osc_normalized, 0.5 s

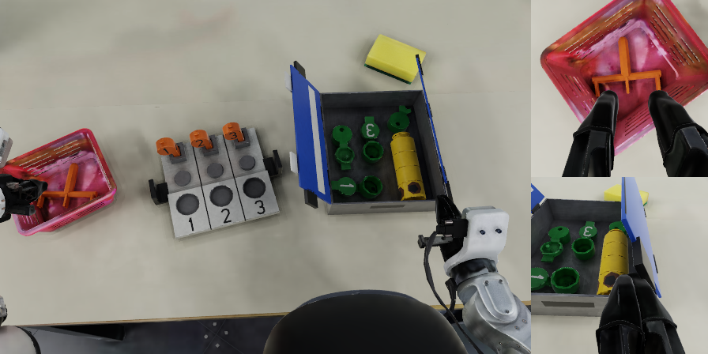R 287 -215 98, 96 4 -27, 5 -100 0, 0. L 330 384 127, 56 -7 -83, -17 -99 -3, 20. Camera 76 54 682, 41 -2 -91, -4 -100 0

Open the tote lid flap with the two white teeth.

[0.003, -0.320, -0.012, -0.001, -0.008, -0.012, 1.00, 0.000, 0.000, 0.000, 0.000, 0.000, 0.000, 0.50]
